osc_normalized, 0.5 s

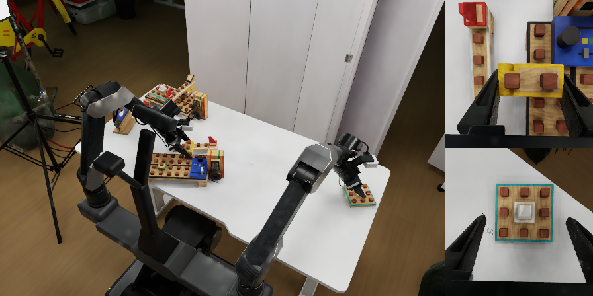R 491 -504 77, 39 -51 -77, -81 -59 -1, 93. L 319 123 82, 31 -56 -77, -88 -48 0, 63. Camera -457 -517 1042, 61 38 -69, 53 -85 0

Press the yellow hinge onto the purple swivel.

[0.061, -0.062, -0.223, -0.020, 0.005, 0.002, -1.00, 0.021, -0.016, 0.031, -0.016, -0.023, 0.002, -0.82]
